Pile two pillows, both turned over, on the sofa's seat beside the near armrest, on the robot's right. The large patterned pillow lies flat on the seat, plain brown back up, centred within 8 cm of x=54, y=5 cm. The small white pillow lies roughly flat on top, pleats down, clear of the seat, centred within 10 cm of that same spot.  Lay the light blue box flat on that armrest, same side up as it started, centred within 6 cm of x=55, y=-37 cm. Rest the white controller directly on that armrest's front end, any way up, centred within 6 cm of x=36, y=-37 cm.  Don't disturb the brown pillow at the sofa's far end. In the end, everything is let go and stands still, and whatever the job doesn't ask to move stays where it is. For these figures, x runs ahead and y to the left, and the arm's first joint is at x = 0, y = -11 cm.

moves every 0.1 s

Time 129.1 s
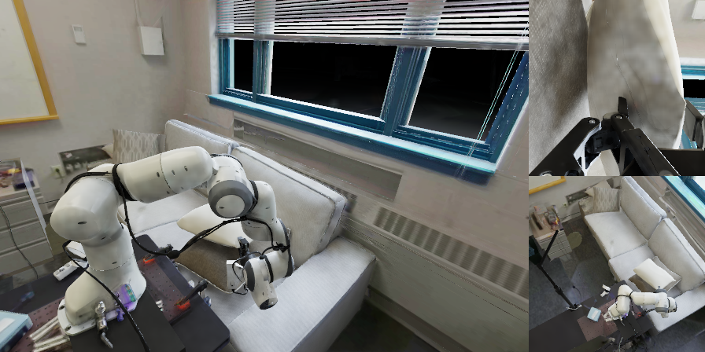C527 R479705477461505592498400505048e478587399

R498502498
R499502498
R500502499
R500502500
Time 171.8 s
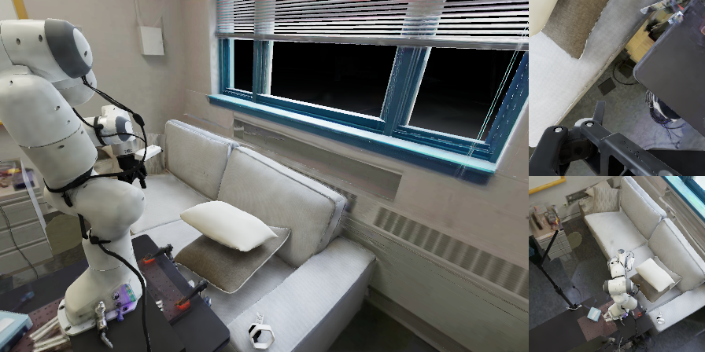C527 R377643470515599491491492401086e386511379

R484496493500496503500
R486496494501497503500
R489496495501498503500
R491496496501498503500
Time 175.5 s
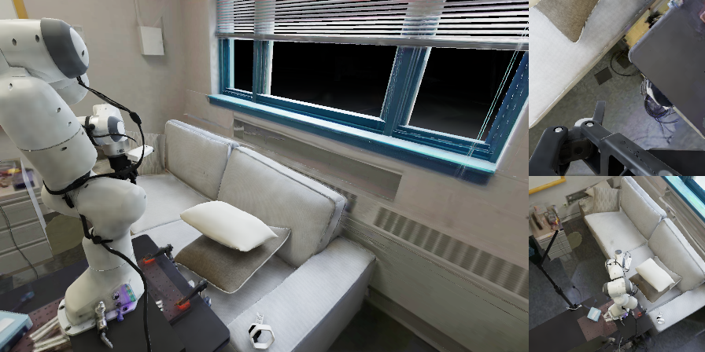C527 R368643466512599493500493400086e386512375

R466503483500485500500e504500493
R461504478500482500500e506500492
R457505472500479501500e508500491
R454506466500476501500e509500490
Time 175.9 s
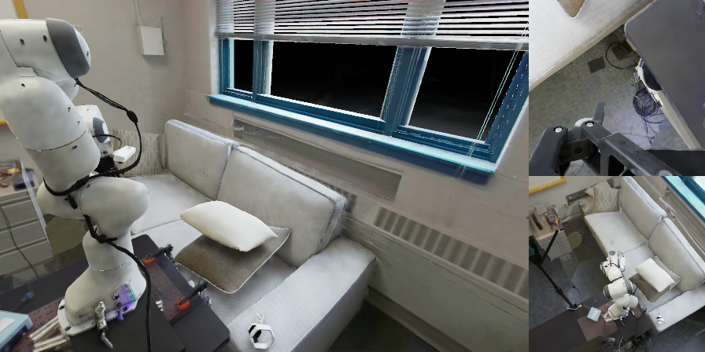C527 R355643460512599494518492402086e388511374

R452507459500474501500e511500489
R451508453500472501500e512500488
R451508447500471501500e514500488
R453508441500469502500e516500489
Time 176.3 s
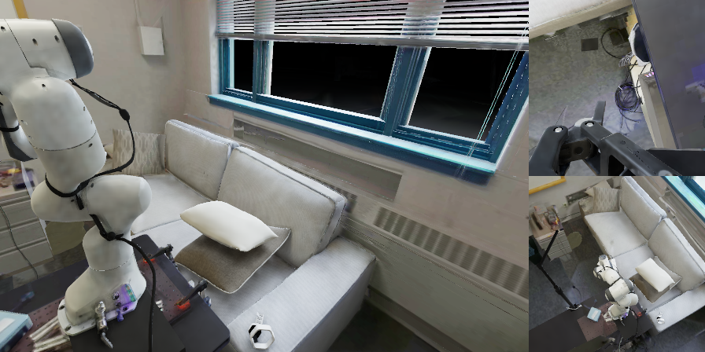C527 R338645445512599497546491411086e391511372

R455508435500468502500e518500490
R459509430500467502500e519500492
R464509425500466502500e520500493
R470509421499465502500e520500495
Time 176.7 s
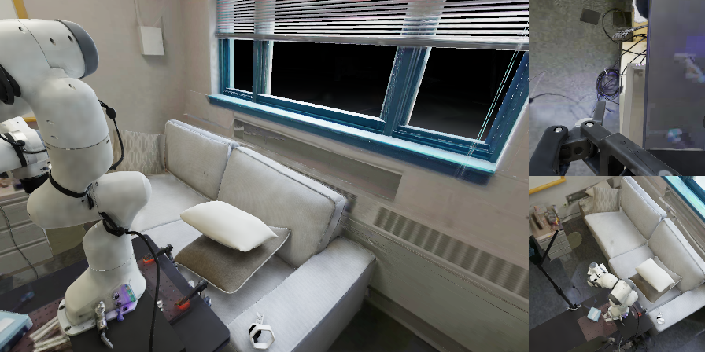C527 R323647423512599500573492432086e395511371

R477509418499464502500e521500497
R483509417499464502500e521500499
R490509416498464502500e521500501
R498509416498464502500e521500503
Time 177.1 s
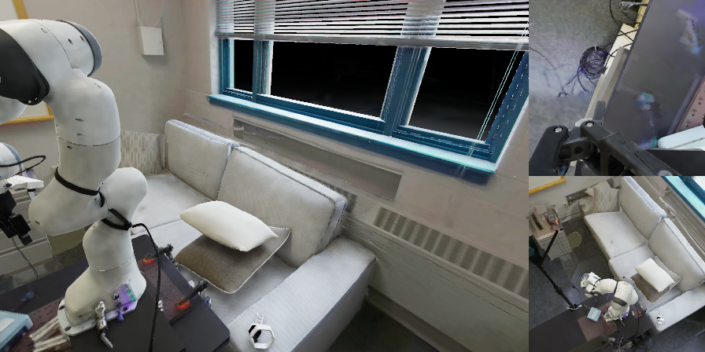C527 R316649397510599503593491465086e400511372

R505508417498465502500e520500505
R511508419498466502500e519500507
R517508423498466501500e518500508
R523508428497467501500e517500509
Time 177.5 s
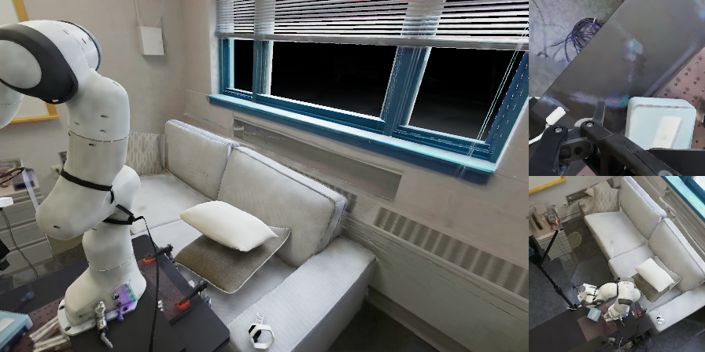C527 R318651371509600505600491500086e403511374

R527507433497469501500e515500510
R530507439497470501500e514500510
R532506444497472501500e513501511
R534506450497474501500e512501511
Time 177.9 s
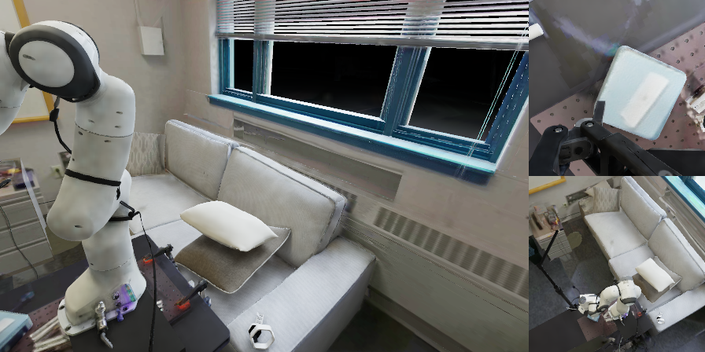C527 R326653351507600506594491532086e405511377

R534505456497476501500e511501511
R533505463498479500500e510501510
R531504470498481500500e510501510
R527503476498484500500e509501509
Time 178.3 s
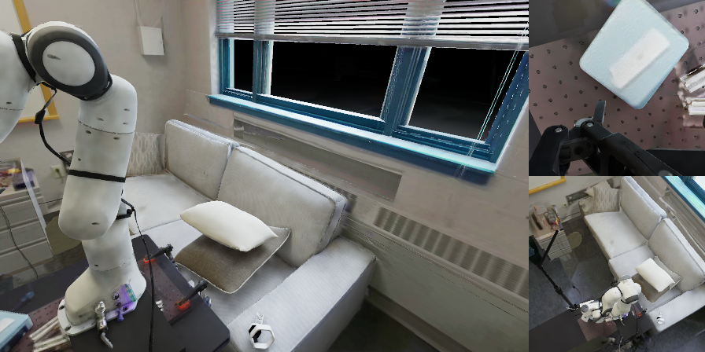C527 R336655338507600506585491552086e406511379

R523503482497487501500e508501509
R519502487497490501500e508501508
R514501493498493501500e508501507
R509500498498497500500e508501505
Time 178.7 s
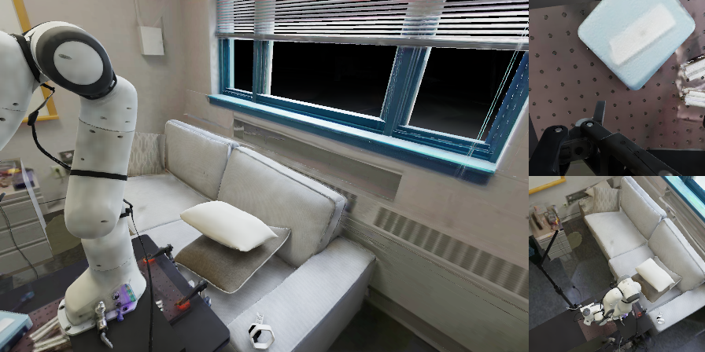C527 R340656333506600506579491561086e406511380

R505499501
R503499503
R503499503
R503499503
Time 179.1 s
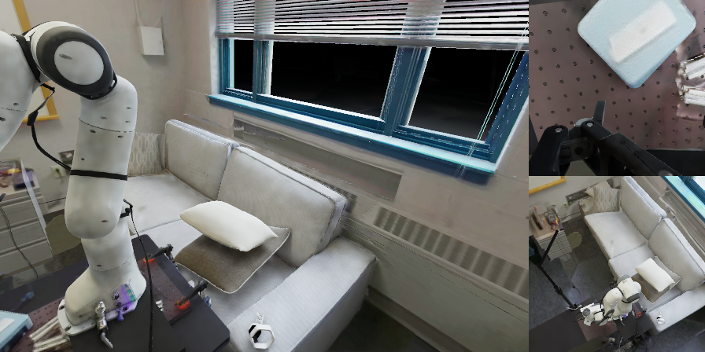C527 R341656333507600506578491561086e406511380

R503499503
R502499503
R501499503
R500499502
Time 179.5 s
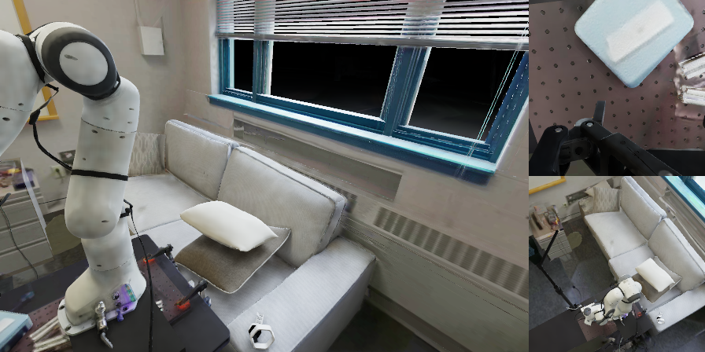C527 R341656334506600505579492561086e408511381

hold
hold
hold
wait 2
R501515497500499501500
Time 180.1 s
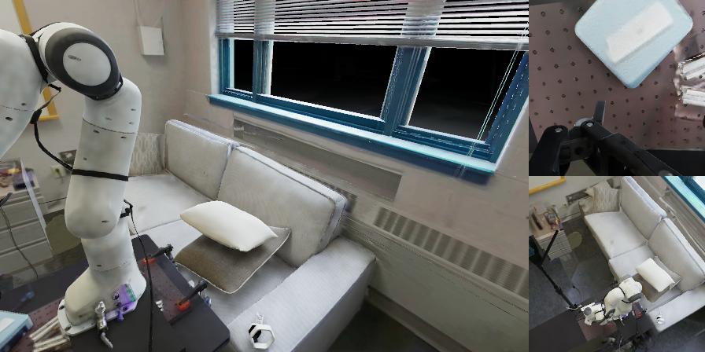C527 R341656334505600504579493561086e408511381

R502530495499499502500
R504544493
R506540494500499500500
R505543494e445503465
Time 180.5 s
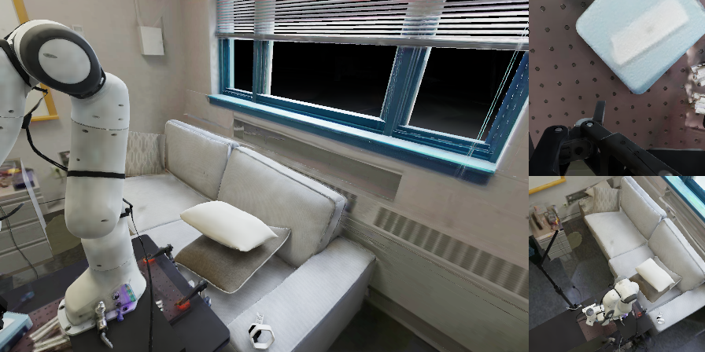C527 R342664333502600502577497563086e400511376

R503546493500500499500e434508466
R502545494
R502549495
R501552498500502498500
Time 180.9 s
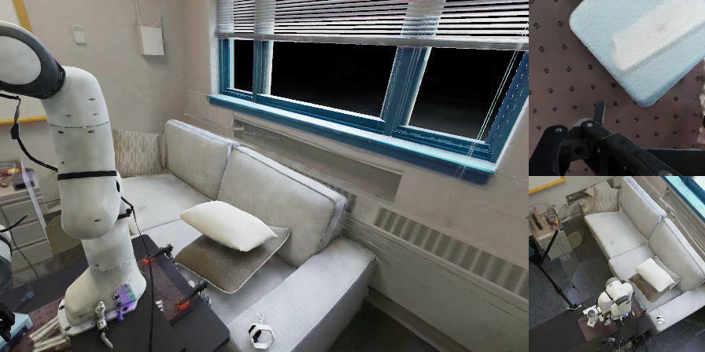C527 R342675333500600502576499565086e385513369

R493543505500503497500e419524493
R487533511500505497500e433522501
R479522513500512498500
R473514514499518500500
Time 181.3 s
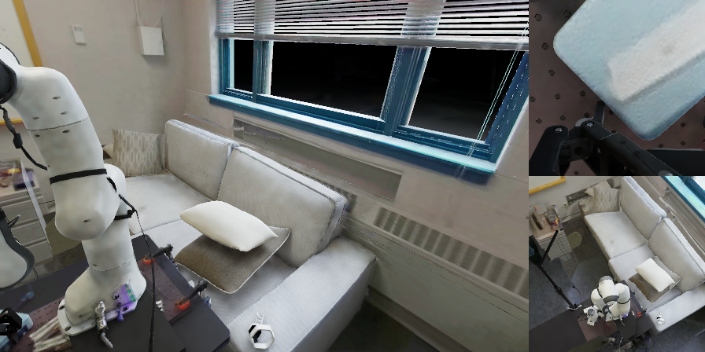C527 R339683337501600502580498560086e369517369

R473509514499523500500
R475507515499525501500
R476506518499527501500
R477506521500527500500
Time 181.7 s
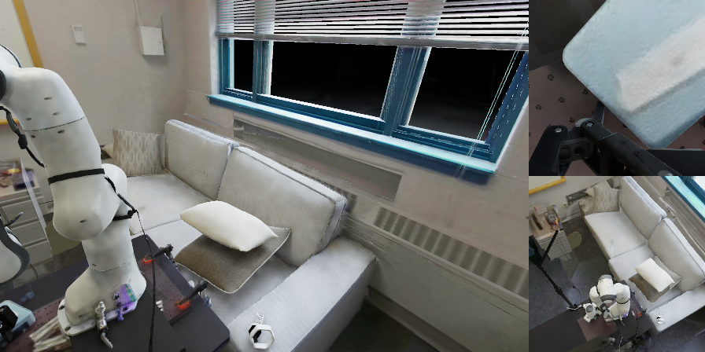C527 R332684342500600500591500540086e365518371

R478506528500524499500
R480506534500521499500
R484506541501515498500
R487506546501510498500
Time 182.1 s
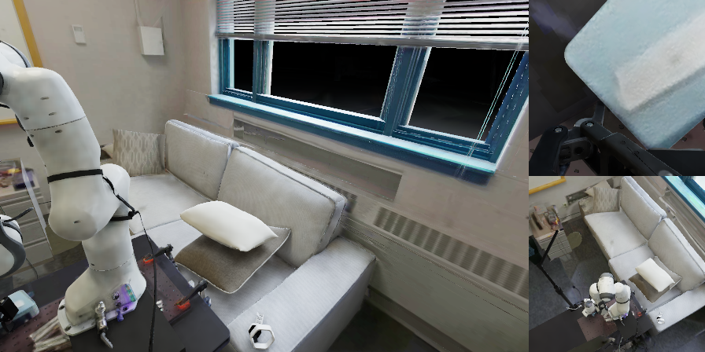C527 R326684351499600500597501522086e364518375

R490505547501505497500e491503527
R493505549501502497500e493502528
R495504550501500497500
R496504549501499497500
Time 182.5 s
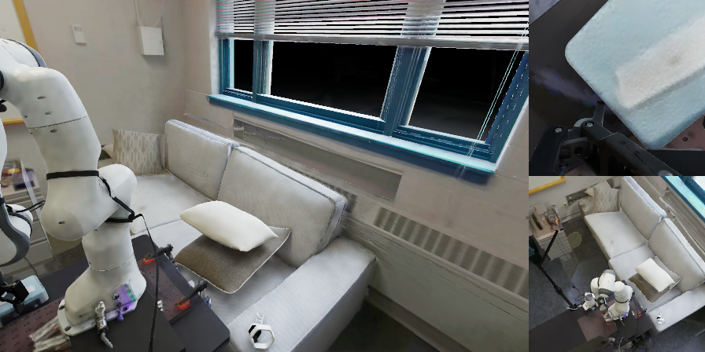C527 R322684365499600499598501518086e363518382

R497504548
R497504547501498498500
R498505538
R499505529
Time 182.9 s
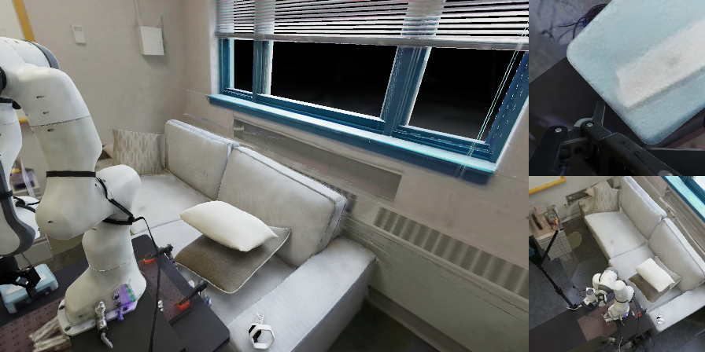C527 R320684377499600499598501518086e364518388

R500490516
R501475506501498498500
R500500500500500500500
R500500500
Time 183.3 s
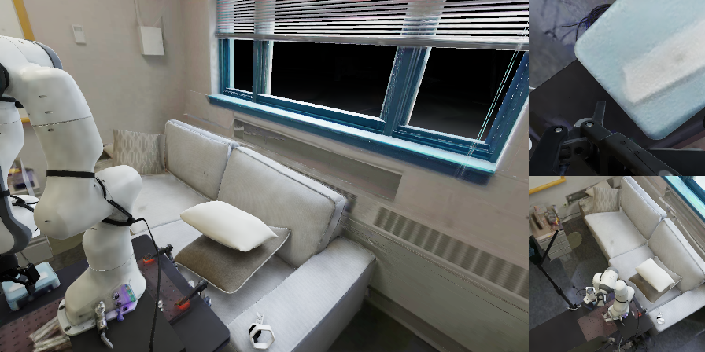C527 R319683378498600498598502518086e365518389

R503503502
R503503498
R502503497
R502503497
R503506497501500497500
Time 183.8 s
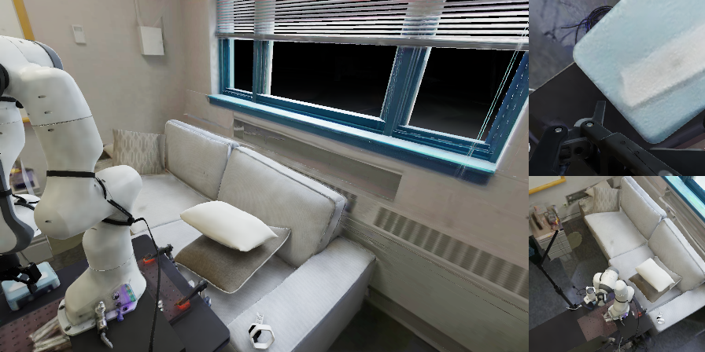C527 R319683379498600499598502518086e365518389

R503509497502500495500
R501509501502500494500
R499509504502500494500
R496507507501500494500
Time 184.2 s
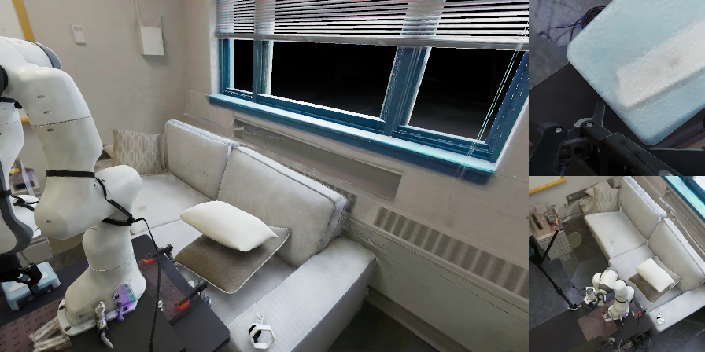C527 R320684379501600499598500519086e364518389

R495507510501500494500
R495506510500501494500
R495507510500501495500
R497500506500500494500
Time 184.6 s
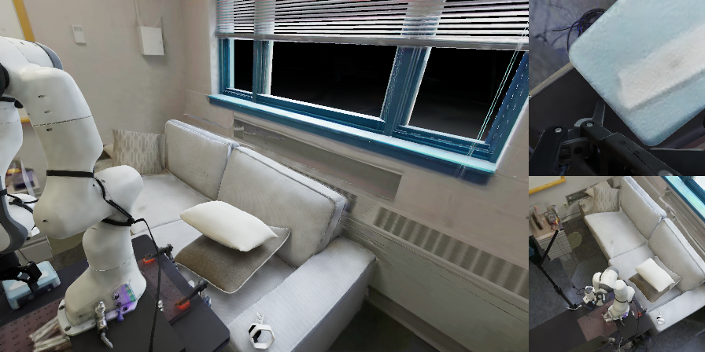C527 R319683381503600500598497518086e365518389

R499494503500500492500
R500481500499500489500
R501467498500499488500
R500453498500499487500
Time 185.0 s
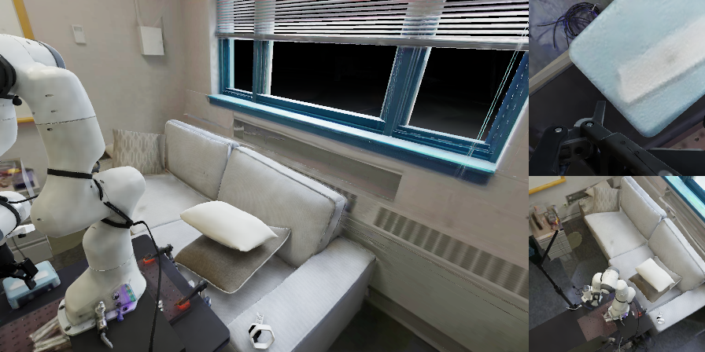C527 R319680380513599499598488517086e368516388

R500443500501498488500
R500454501501498491500
R500469502501498495500
R503484501500499497500
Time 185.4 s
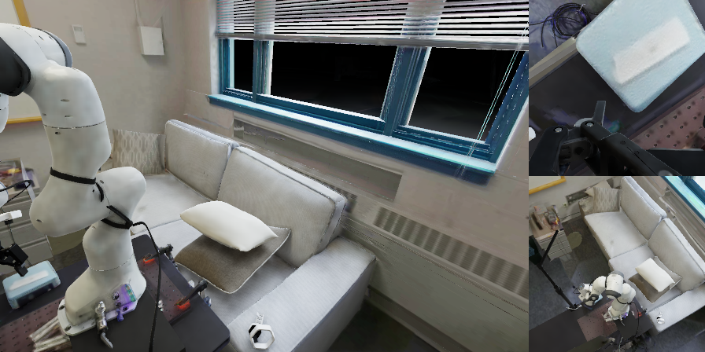C527 R318668380519598501597481518086e379513381

R504494500499500497500
R504498499499500497500
R504498499
R502498498
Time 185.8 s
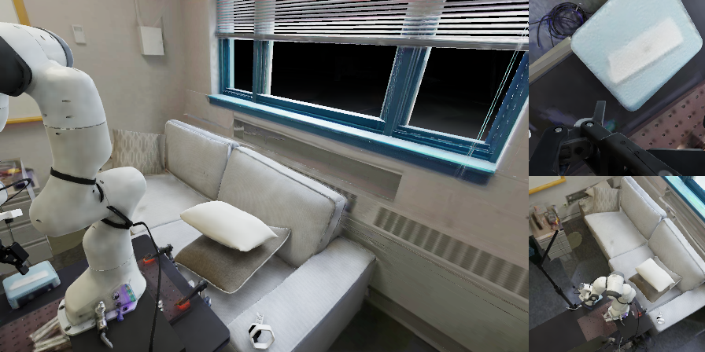C527 R319667380521598500596479518086e380512381

R500498498
R498498499
R497498500
R498498500
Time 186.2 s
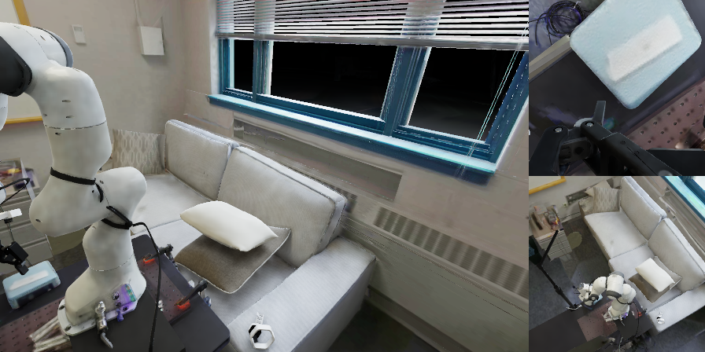C527 R319667380522598500596479518086e380512381

hold
hold
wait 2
R499499507499506496500
R497498514499513492500
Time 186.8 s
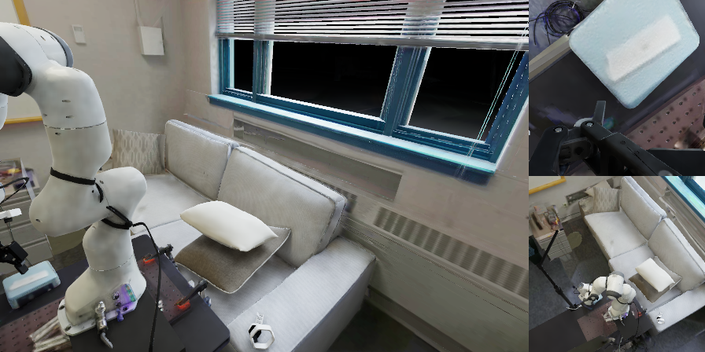C527 R319666381524597499596477517086e380512381

R494498520498519489500
R491500522498523487500
R490504522497525485500
R490506520497525484500
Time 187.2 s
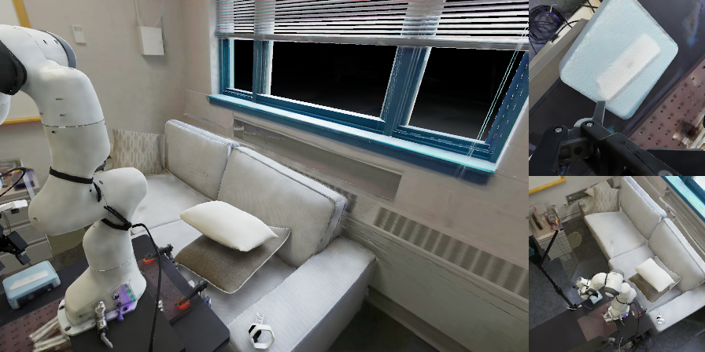C527 R318663387534594492594466498086e376514386

R490508520497525484500
R489508521498525484500
R489508521498525484500
R489508522498525484500
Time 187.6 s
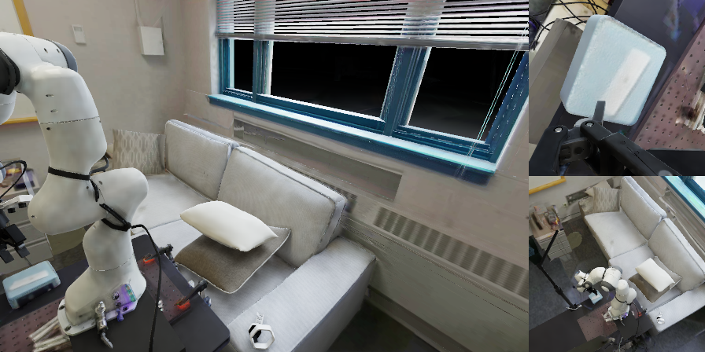C527 R316662394544588481586453479086e368517395

R489509522498525483500
R490510522498524483500
R488513521497521481500
R487515520496519480500
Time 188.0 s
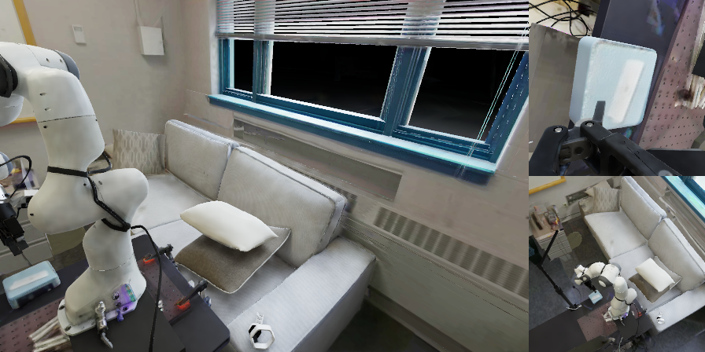C527 R314661400551580468572440465086e361522403

R484519519494515479500
R482523519492513478500
R480529518490509476500
R479533518489506475500
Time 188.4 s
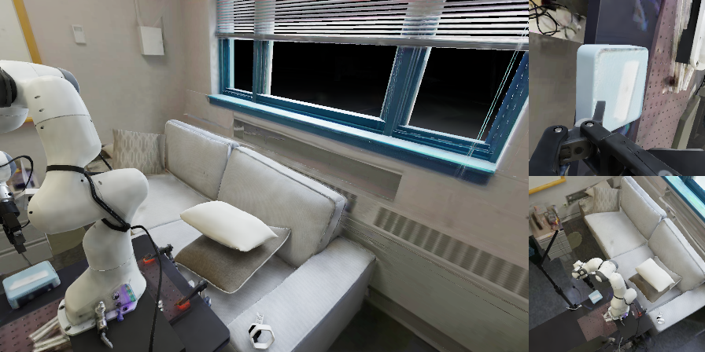C527 R310661404561565455555424466086e351534413

R480538516488504474500
R482543515488503474500
R487549512488501474500
R492553509488500473500
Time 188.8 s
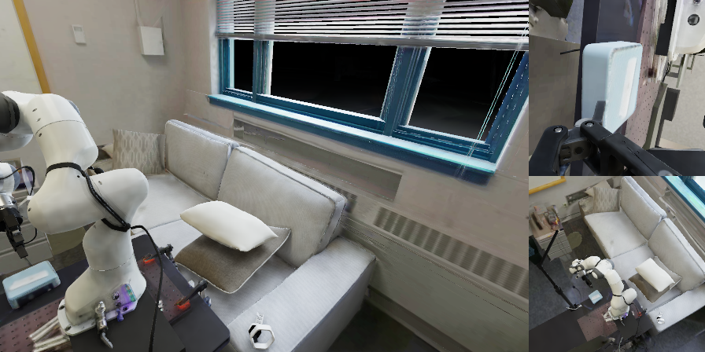C527 R306667407571542444537409480086e339555424

R498556504489499474500
R503557500491499475500
R503548499496499480500
R507541496498499483500
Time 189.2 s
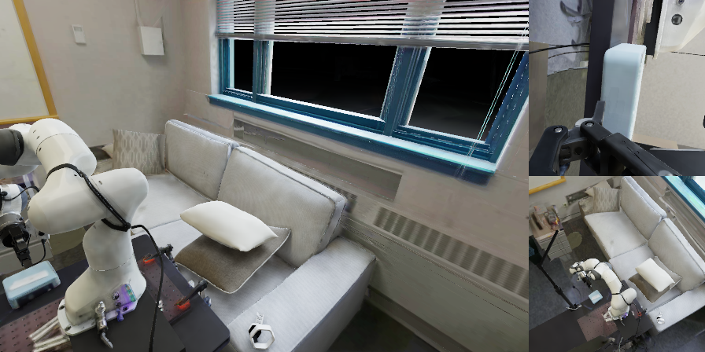C527 R307676406578519440519402495086e331580427

R509533495500498485500
R511527495501498487500
R512524494503498488500
R513522494504498490500
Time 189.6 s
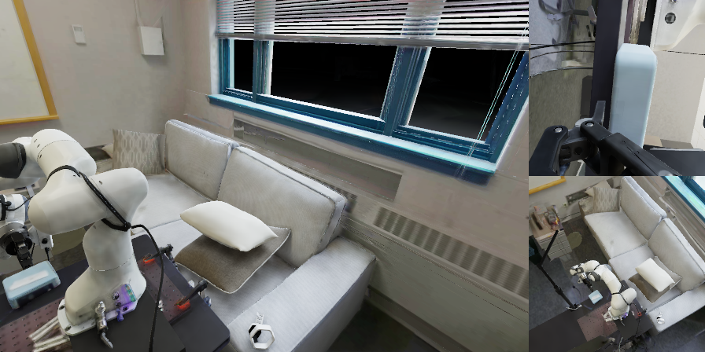C527 R309679404579509439512401501086e330589427

R513520494505498491500
R514519494505498491500
R515519494505498491500
R516519493505497491500
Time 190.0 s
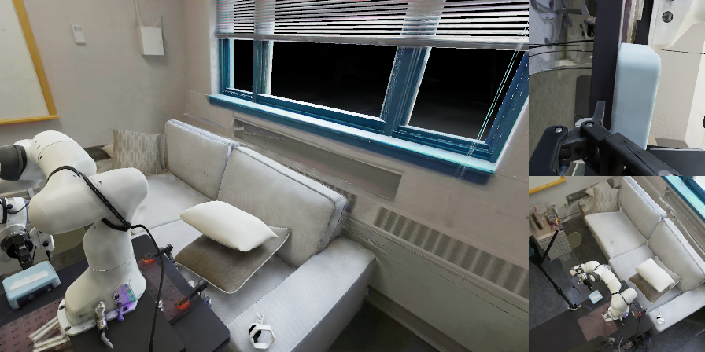C527 R311680403579505439509400503086e330591427

R516519494505497492500
R514518495505497492500
R513517496506498493500
R512517497506498493500
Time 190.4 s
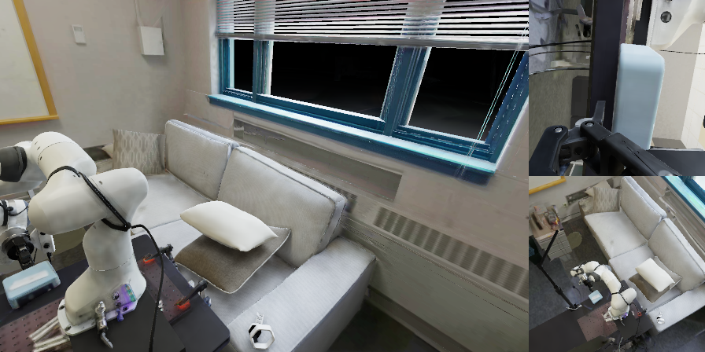C527 R311680402579504439507400504086e330592427

R511517498507498494500
R512517498507498494500
R510516497506498495500
R507513497504498497500e495506492
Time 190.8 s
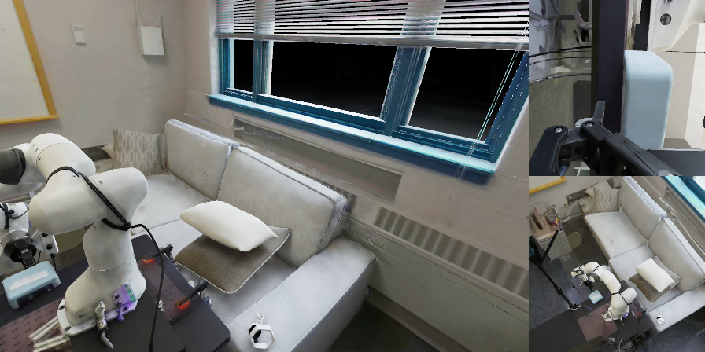C527 R314683402580502440502400500086e329593426

R503509498503499499500
R499505499
R497501501
R497499502
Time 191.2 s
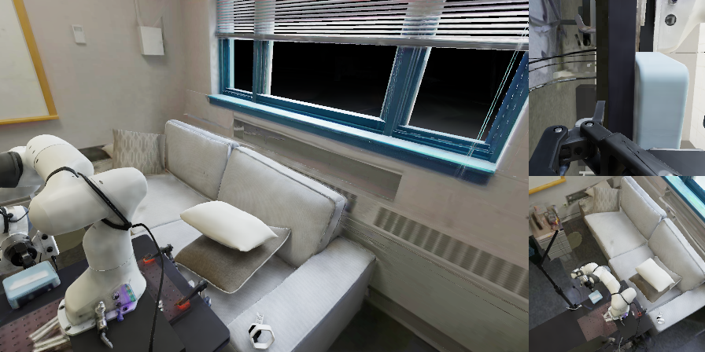C527 R315685401581502441501400498086e328594424

R498498502
R498498502
R498497502
R499498501
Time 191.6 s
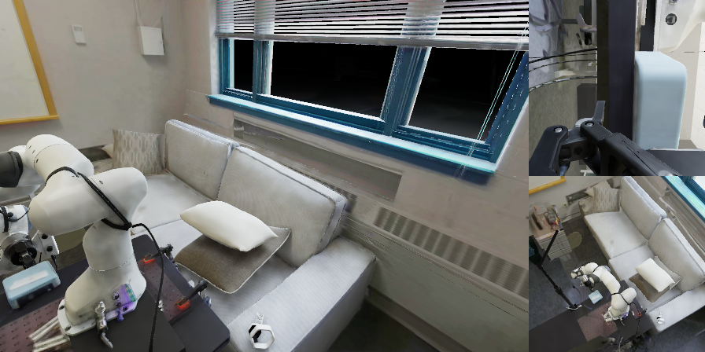C527 R314685401581503441502400497086e328594424

hold
hold
hold
hold
R501500500499500500460
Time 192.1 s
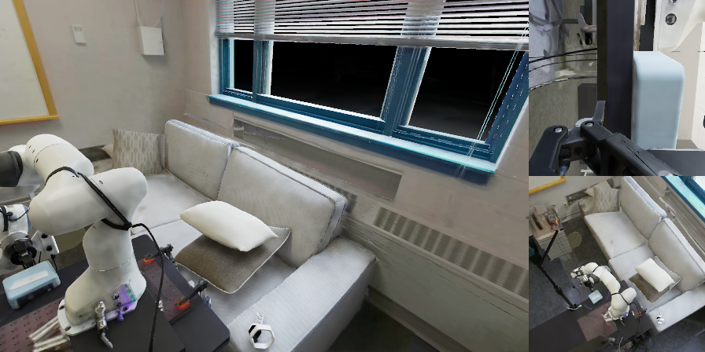C527 R314684401581503441502400497085e328594424

R501500500499500500460
R501500500499500500460
R501500500499500500460
R501500500499500500460
